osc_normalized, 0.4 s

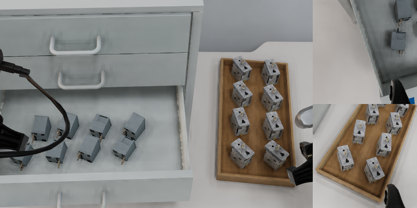R 377 -252 160, 69 13 -72, 32 -94 14, 39. L 337 209 244, 37 -4 -93, -26 -96 -6, 31. Camera -1 -3 765, 60 -1 -80, -1 -100 1

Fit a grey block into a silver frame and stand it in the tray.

[0.071, 0.174, -0.195, 0.107, -0.006, 0.162, 0.23, 0.089, -0.055, -0.197, 0.034, 0.096, -0.016, 0.39]
